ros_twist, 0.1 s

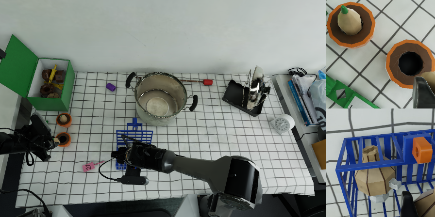R 191 -7 92, 23 9 -97, 11 99 11, 46. L 262 266 93, 29 -43 -85, -81 -59 2, 23. Camera -1 12 864, 44 -19 -88, -10 -98 16

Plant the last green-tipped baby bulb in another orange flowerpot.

right_twist: {linear: {x: -0.003, y: 0.007, z: -0.101}, angular: {x: -0.05, y: 0.05, z: 0.01}}
right_gripper: {position: 0.000}
left_twist: {linear: {x: 0.025, y: -0.032, z: -0.015}, angular: {x: 0.00, y: 0.00, z: 0.00}}
left_gripper: {position: 0.000}
